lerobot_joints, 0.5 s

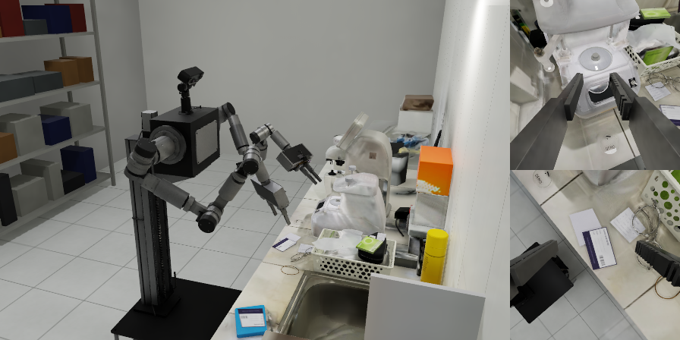R joints 150 -99 -84 -87 11 129 -38, 552 -175 122, 27 32 -91, 76 -66 -1, 83. L joints -121 -114 140 -104 20 96 -27, 642 48 200, 76 -28 -59, -35 -94 0, 29. Torso joints 631. Base. Head 0 33. Camera 939 -1676 877, -29 89 -34, 95 31 0
{"right_j1.pos": 150.1, "right_j2.pos": -98.5, "right_j3.pos": -84.0, "right_j4.pos": -86.6, "right_j5.pos": 11.0, "right_j6.pos": 129.0, "right_j7.pos": -37.7, "right_grip.pos": 91, "left_j1.pos": -121.4, "left_j2.pos": -113.9, "left_j3.pos": 140.4, "left_j4.pos": -104.5, "left_j5.pos": 19.6, "left_j6.pos": 95.8, "left_j7.pos": -27.3, "left_grip.pos": 31, "t1.pos": 631.0, "forward.pos": 0.0, "left.pos": 0.0, "turn_left.pos": 0.0, "pan.pos": 0.0, "tilt.pos": 33.0}

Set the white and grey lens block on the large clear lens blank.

{"done": true}
